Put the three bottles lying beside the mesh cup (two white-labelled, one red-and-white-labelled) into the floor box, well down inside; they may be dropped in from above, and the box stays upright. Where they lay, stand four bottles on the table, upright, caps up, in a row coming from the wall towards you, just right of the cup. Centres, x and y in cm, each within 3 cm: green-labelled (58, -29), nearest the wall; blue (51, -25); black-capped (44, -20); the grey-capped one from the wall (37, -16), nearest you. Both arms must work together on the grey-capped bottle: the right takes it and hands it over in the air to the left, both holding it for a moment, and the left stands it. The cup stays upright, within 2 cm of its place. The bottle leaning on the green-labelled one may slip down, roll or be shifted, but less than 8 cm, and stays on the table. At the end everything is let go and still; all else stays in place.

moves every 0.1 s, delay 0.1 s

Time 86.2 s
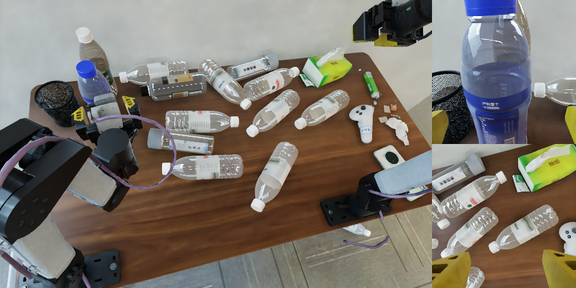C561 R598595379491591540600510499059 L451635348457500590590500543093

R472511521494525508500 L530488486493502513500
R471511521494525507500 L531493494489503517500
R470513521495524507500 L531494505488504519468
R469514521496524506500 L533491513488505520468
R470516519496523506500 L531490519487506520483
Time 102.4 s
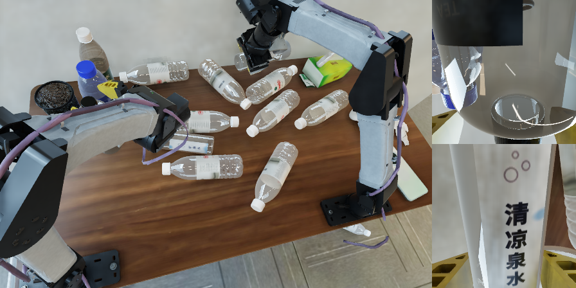C561 R541641401496595532541530414049 L443617338416513553447501415069

L498501497
L498498497
L498498497
L498497497
L498497497
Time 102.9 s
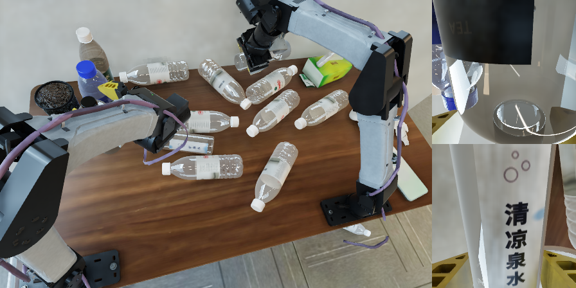C561 R541641401496595532541530414049 L443618338416513553447502415069

L498497497
L498497497
L499496498
L499496499
L499495499
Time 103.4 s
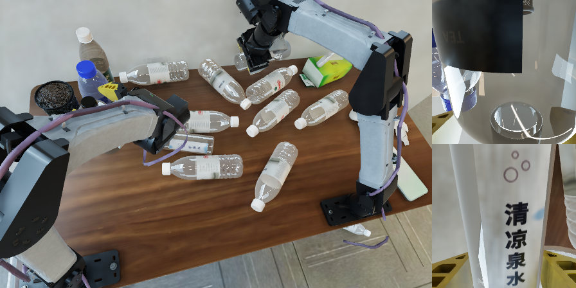C561 R541641401496595532541530414049 L443618337416513553447501415069

L499495499
L499495499
L499495499
R499495494499496501490 L501491498499500498525
R497490488498493502490 L503487497498500496525
R492482477497487504490 L508480496496500493514
R489477467496482505490 L513473496496500491500
R485479460495478505490 L516467493494500488500
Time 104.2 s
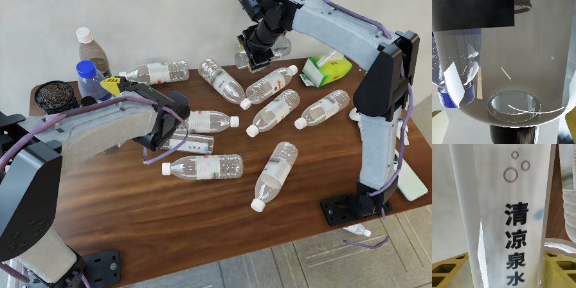C561 R540636398492594532544532416049 L444615337416517552448501415093

R483483457495476505490 L518464489491501487500
R480488457495474505490 L514462483492502486500
R479491457495473505490 L508461478494502486500
R475493461497472506490 L504468476497502483500
R472493463499471507490 L503474477499501480500
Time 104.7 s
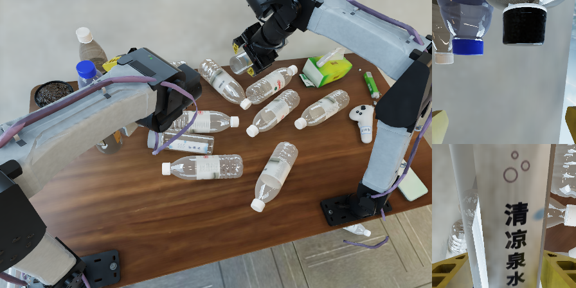C561 R535627383478594525562534429049 L449601334422533552447509415093

R469495467501471509490 L504486481500499477500
R466495470503470510490 L506494485501497475500
R464497474504470511490 L508502487501495475500
R462497477506470512490 L508505489502493474500
R460499479507470513490 L509506489503491473500
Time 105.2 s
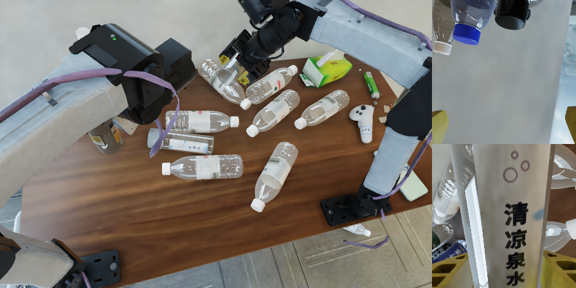C561 R525624371463591517579540453049 L449596328432552552454525415093

R459499481508470513490 L508506489504489472500
R458499483509471513490 L508504489505488472500
R457500485510471514490 L508504489505488471500
R457506487510471513490 L509503490505488471500
R457511488511471512490 L511502491506488471500
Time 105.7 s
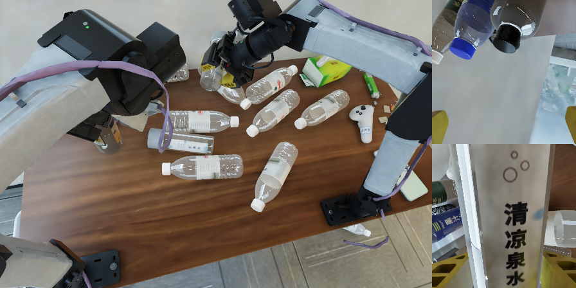C561 R511621364446583512582555487049 L451599323445570545477540411093

R458517491512471512490 L513500492506488471500
R458521492512472512490 L515500493506487471500
R459521492513472512490 L516498494507487470500
R461519493514473513490 L517497495507487470500
R463516492515473514490 L517496495507488469500
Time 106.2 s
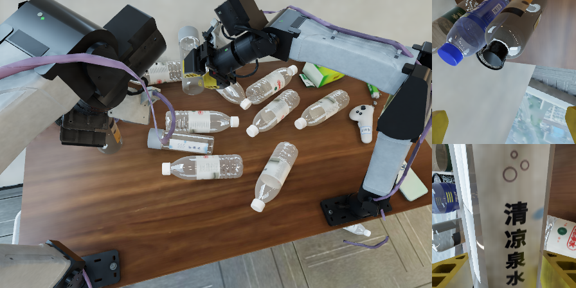C561 R499623361434575506574564519049 L453600319461582541504546411093

R465514492515473515490 L517495496507488469500
R468511491516474515490 L519494497507488469500
R471509490517474516490 L520494497507488470500
R474508488517474516490 L520494497506488470500
R476507486517474516490 L520494497506489470500
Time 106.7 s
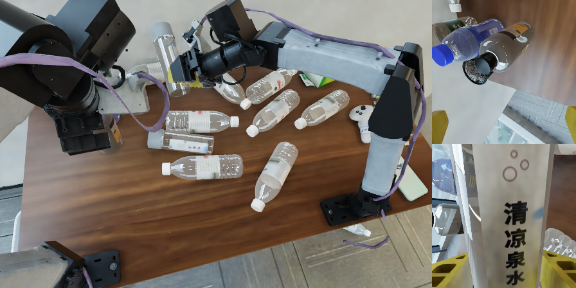C561 R491624359423563500556568548049 L457599315482589543532546417093

R478507485518475516490 L519494497505489470500
R480508483518475516490 L520493498505489470500
R483509481518475517490 L521491499505489470500
R484509480519475517490 L521490499505490469500
R487510478519475517490 L521489499505490469500
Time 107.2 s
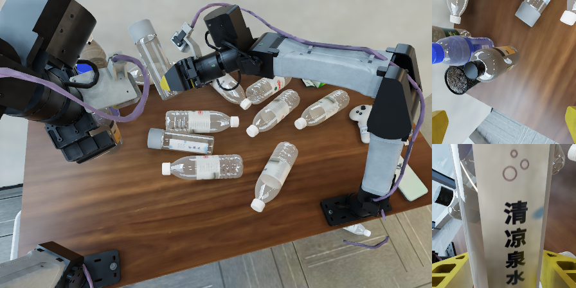C561 R487623355415553493534563570049 L459597311501589546554538425093

R488508476519475518490 L521488500505490469500
R490508473519475518490 L522486500505491469500
R491508472519475518490 L521485501505491469500
R493508469519475519490 L521483501506491469500
R494508468519475519490 L520482501506492469500
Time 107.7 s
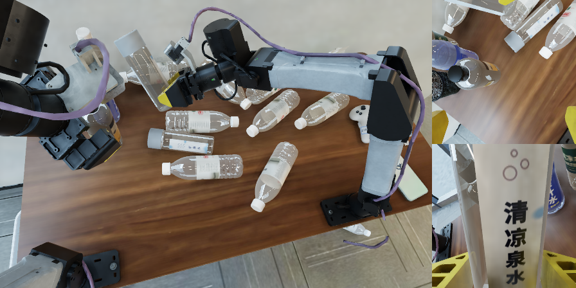C561 R484624348411541482506550586049 L463595308521584550574520436093

R496509465519475519490 L520481502506493471500
R497507464519476520490 L519481504506494473500
R498507462519476520490 L518482506505496477500
R499507463517478520490 L515484507505497480500
R500505471514482516490 L513486508504499485500
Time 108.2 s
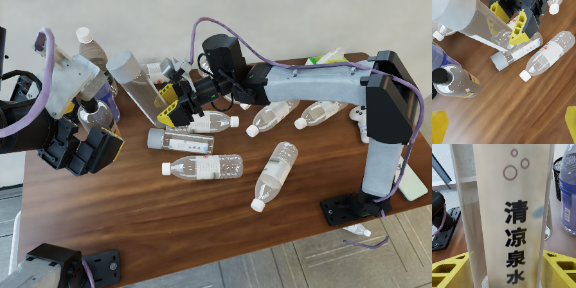C561 R483625335410529467474527593049 L466591305537574557585499447093

R500505475512484515490 L512487508504500488500
R500504478510486513490 L511488508504501490500
R500506479509487511490 L510488508505500491500
R500508481506489508490 L508489507505501493500
R501510483505490507490 L508489507505501494500
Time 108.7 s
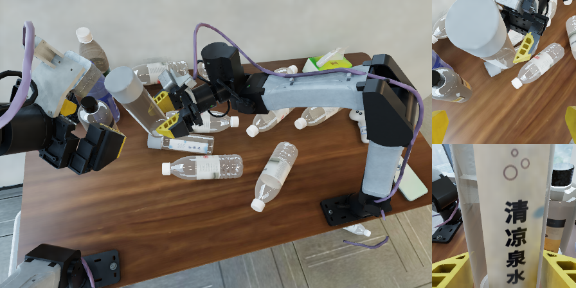C561 R482623329411523460462513592049 L468590305541571558585493448093

R501511485504491506490 L508490508505502495500
R501512485504491506490 L507491509504502495500
R501512486504491505490 L507491509504502496500
R501513486503491505490 L507491508504502496500
R501513486503491505490 L507491508504502496500
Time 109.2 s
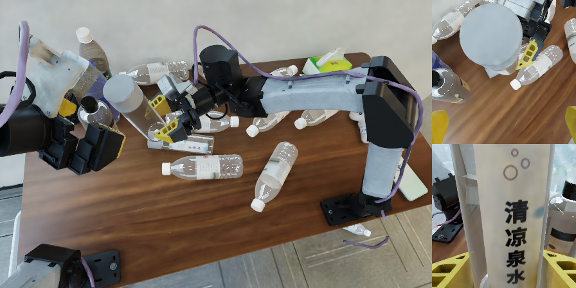C561 R481622326412520456457506590049 L468590305541570558586492449093

R501514489502492504490 L507491508504502496500
R502516491501493503490 L507491508504502496500
R502517493500494501490 L507491508504502496500
R502517494500495501490 L507491508504502496500
R502518494500495500490 L506492508504502497500
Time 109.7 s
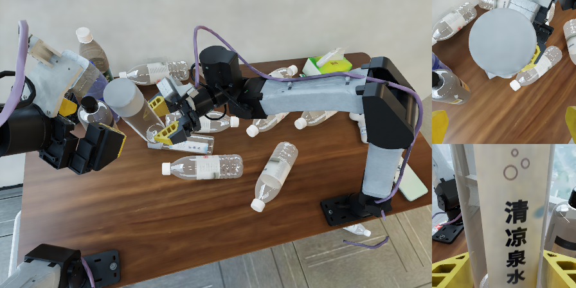C561 R481621324413518455454502589049 L468589305542569558585491448093

R502518494500495500490 L505494506503501498500
R502518494500495500490 L503495504
R502518494499495500490 L502497502
R502518494499495500490 L502497502
R502518494499495500490 L502497501
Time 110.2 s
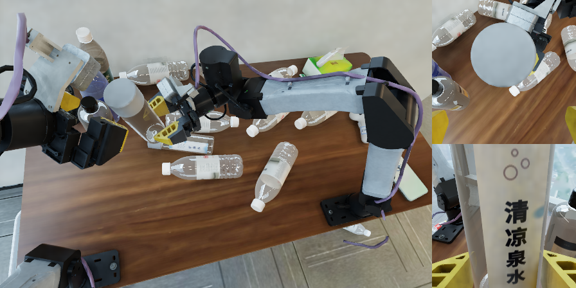C561 R481620324413518455454501589049 L469588307544567560585491448093

R502518494499495500490 L501497501
R502518494499495500490 L501497501
R502518494499495500490 L501497501
R502517495499496500490 L502497501
R502510496500497500490 L502497501
R501502497 L502497501
R500497498 L501497501
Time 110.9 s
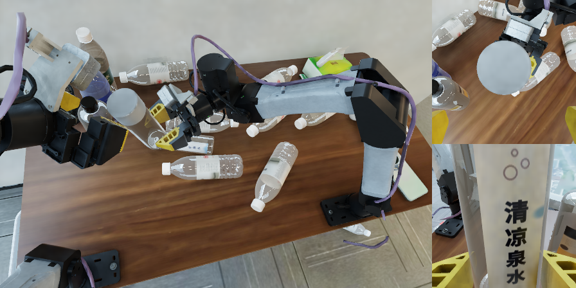C561 R481626323415518451451503587049 L469588307544567560585490448093

R500497499 L501497501
R500497499 L501497501
R500497500 L501497501
R500497500 L501497501
R500497500 L502497501
R500497500 L502497501
R500497500 L502497501
R500497500 L501497501
R500497500 L502497501
R500497500 L502497501
R500498500 L502497501
R500498500 L505501506
R500498500 L508505510
L514512518502500502500
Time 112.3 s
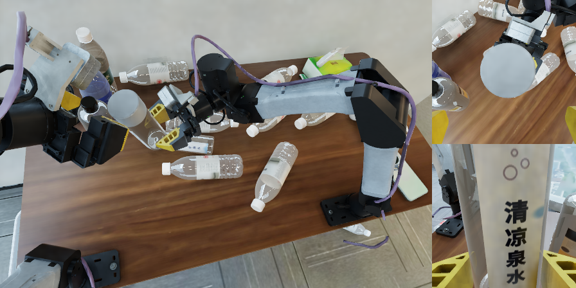C561 R482626322415518451450502587049 L470588307545567560585490448093

L515517522501499503500
L511514521501498503500
L507510521502497503500
L506507518503497503500
L507507515503498503500
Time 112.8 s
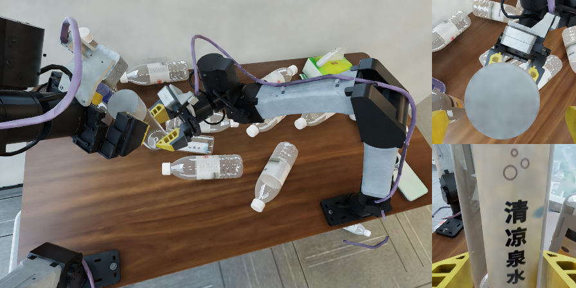C561 R482626322415518451450502587049 L476594314544568559584492446093

L505507513502498502500
L503507511502498502500
L503506510501498502500
L504506509
L504506508
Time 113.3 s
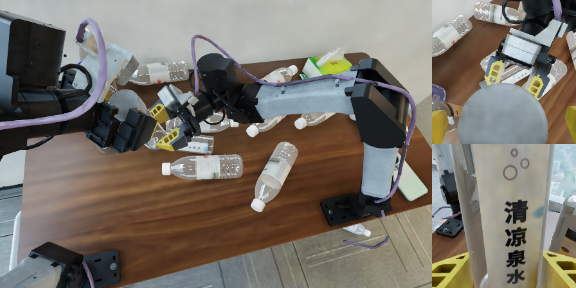C561 R482626322415518451450502587049 L478596317543568559584493446093

L502505507
L501505505501498502460
L500504504501498502460
L500504503501499502460
L500504502500499501460
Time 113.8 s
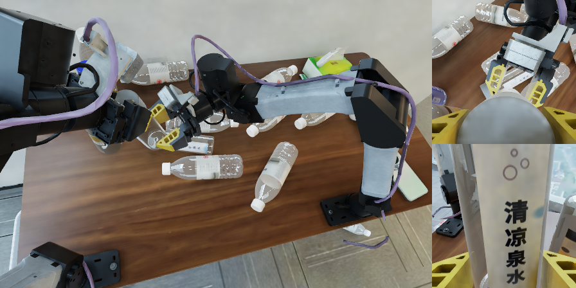C561 R482626322415518451450502587049 L479596318543568560585494447055

L500503502500499501460
L500503502500499501460
L499502500500499500460
L498501499501499499490
L498501499
L500501498
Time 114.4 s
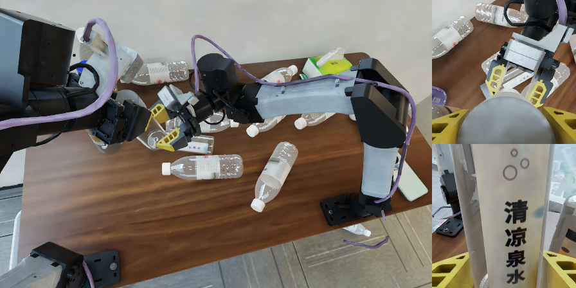C561 R482626322415518451450502587049 L479596318543567560585494447055

hold
R500499501
R500499502
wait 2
R500499501
R500498502
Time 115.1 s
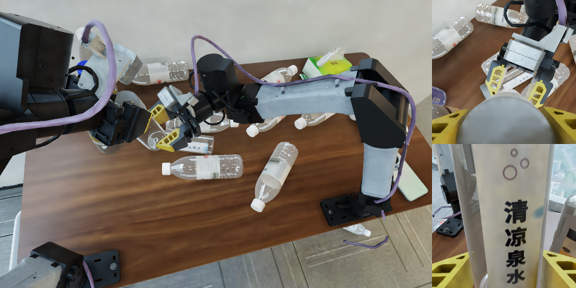C561 R482626322415518450450502587049 L478597318543567561585494447055

R500498502
R500498501
R500498501
R500498501
R500498502500500500538
R500498502500500500538
R500498502500500500532
R500498501
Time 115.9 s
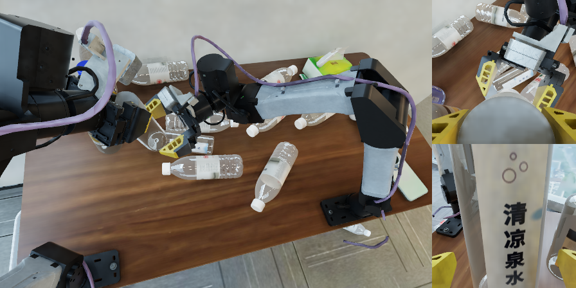C561 R482626322415518450450502587085 L478597318543567561585493448055

R503497503
R506495504
R513492508 L494504498499499502490
R520489513 L489509495498497502490
R530490519 L481518491496493504490
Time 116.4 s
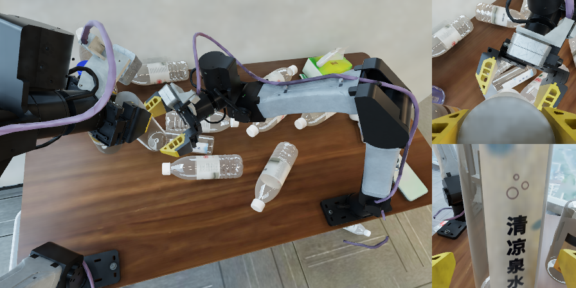C561 R483622323415516450450500586085 L478597318543567561585492448055

R535492522 L473526487494490506490
R538494521499499496500 L469530487493487507490
R538495519498498496500 L467531488492486507490
R536498515498498496500 L467533491492485507490
R535500513498497496500 L467533493492485507490
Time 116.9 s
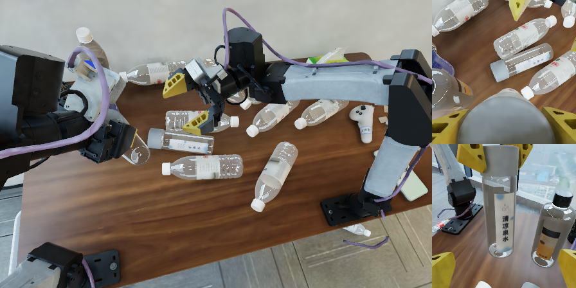C561 R494614333413515453452498588085 L469606314531573561591495459055

R530503510497497495500 L469533500492486507490
R526504508497497495500 L470532506493486507490
R520506504497498496500 L475528515495489506490
R516506502497498496500 L480525521496491505490
R511506500498498497500 L487514519499494503490
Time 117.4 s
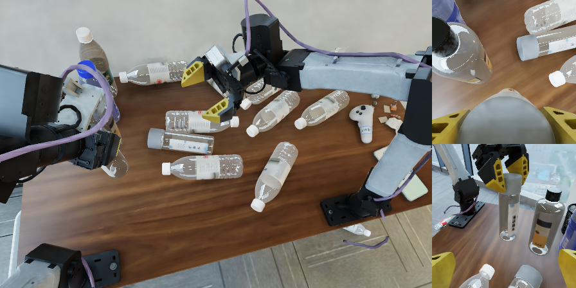C561 R503610338414516452451498587085 L458620315515581556597499476055

R509508499497498497500 L492511513501497503490
R507509500497499497500 L495511507502499502490
R506508500498499497500 L495513504502500503490
R505508500498499497500 L495512503502500503490
R505508500498499497500 L494508504503500503490
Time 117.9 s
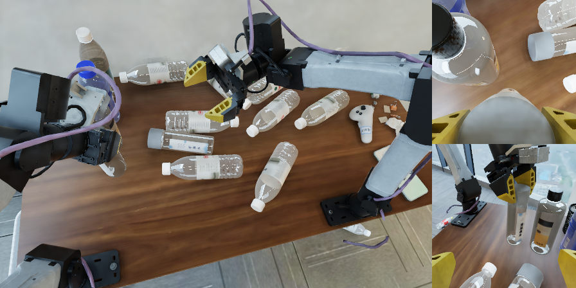C561 R504611338414517451450499587085 L457626317512582556598500478055

R505507500498499497500 L494506504503500503490
R505506500498499498500 L495506504503500502490
R504506501498499498500 L496506503502500502490
R504506501498499498500 L496506503
R504506501 L496505503
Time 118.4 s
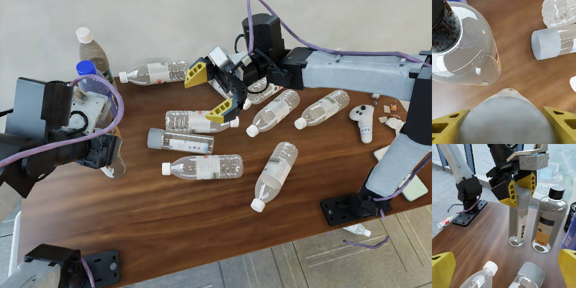C561 R504611337415517451450499587085 L456629317511582557598502478055

R504506501498500498500 L496505503
R504506501498500498500 L496506502
R504506501498500498500 L497507501500500502540
R504506501 L496508500499500502540
R504506501 L497508500499500502534
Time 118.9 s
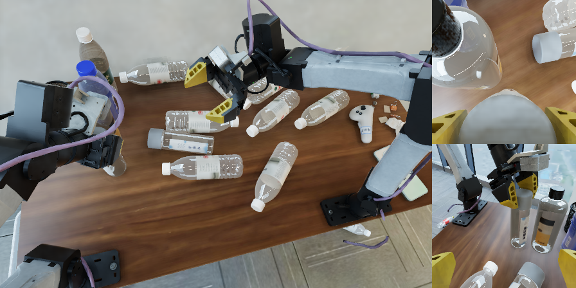C561 R504611337415517451450499587085 L456630318512580558598502478092

R504506501 L498505500499500501500
R503505500 L499504501
R502504499 L500504500499499499500
R501502498 L500505500
R501502499 L500505500
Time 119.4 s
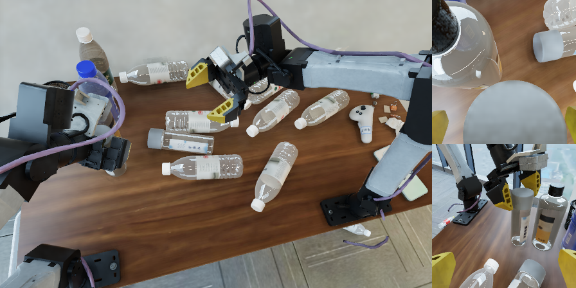C561 R505612338415517451450501587085 L456631318512580558598502478093

R501502499 L499504500
R501502499 L499503500
R501502499 L499503500
R501502499 L499503500
L499503500
L499503500
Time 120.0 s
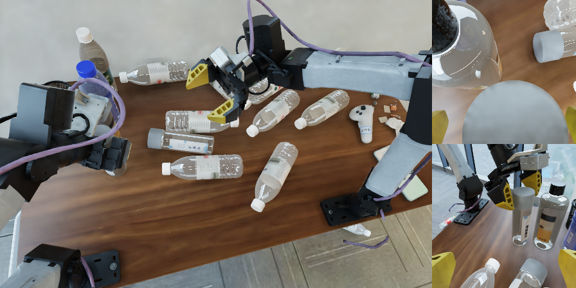C561 R505612338415518451450502587085 L456631318512580559598502478093

L499503500
L499503500
L499503499
L500502499
hold
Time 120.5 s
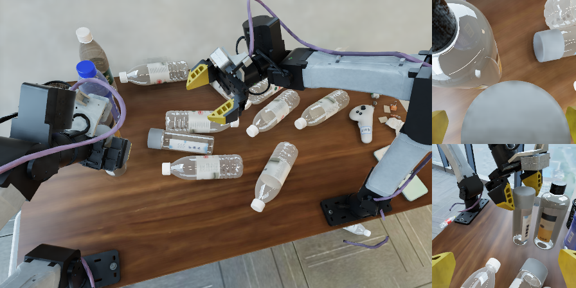C561 R505613338415518451450502587085 L456631318511581558598501479093

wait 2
L500496499
L500491498
L501481495
L501471494
L502459492
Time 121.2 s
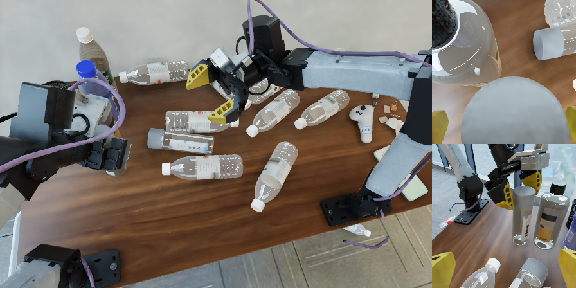C561 R505613338415518451450502587085 L456630318511581557598501479093

L502455489
L503455485
L502456483497501501500
L501464483496500501500
L500473484495500502500
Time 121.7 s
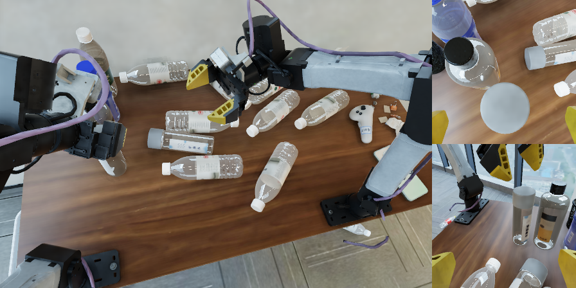C561 R505613338415518451450502587085 L458612317513578561598501479093

L500487486495500502500
L499495489496500502500
L499499492497500501500
L500498494
L500497496
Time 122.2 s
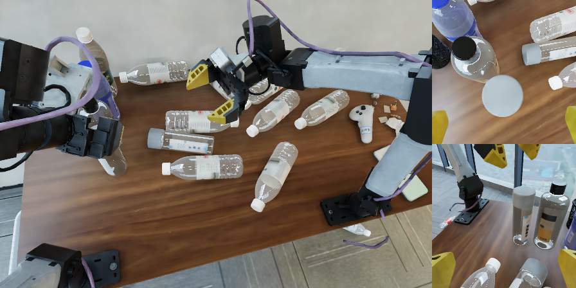C561 R505613338415518451450502587085 L458608314512581558598501479093

L500496497
L500496497
L500496497
L500496497
L500496497
L500495498
L500496499
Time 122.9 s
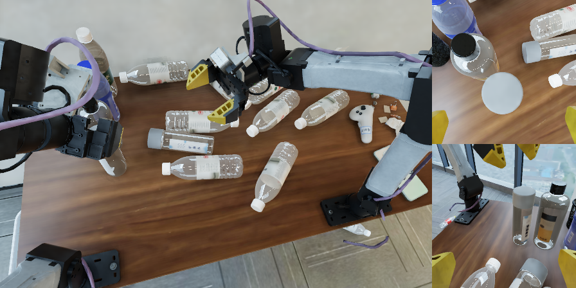C561 R505613338415518451450502587085 L458607313512581557598500480093

L501498499
hold
hold
hold
hold
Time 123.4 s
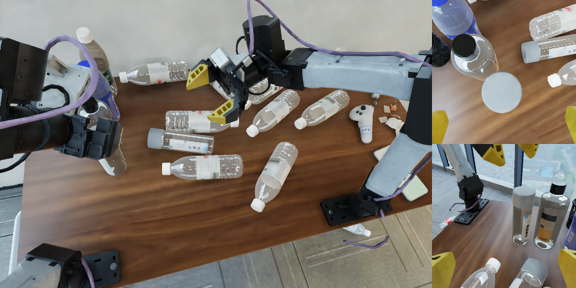C561 R505613338415518451450502587085 L458607313512581557598501479093

hold
hold
hold
hold
hold
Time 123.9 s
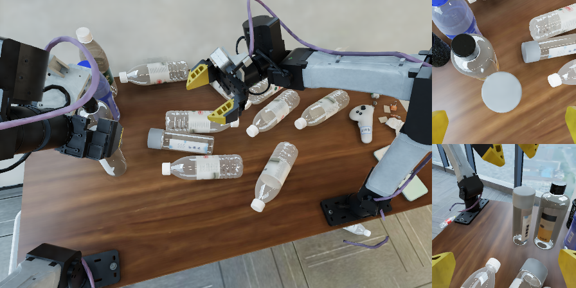C561 R505613338415518451450502587085 L458607313512581557598501479093

hold
hold
hold
hold
hold
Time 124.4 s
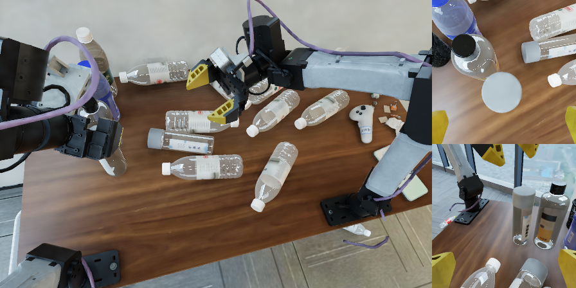C561 R505613338415518451450502587085 L458607313512581557598501479093

done
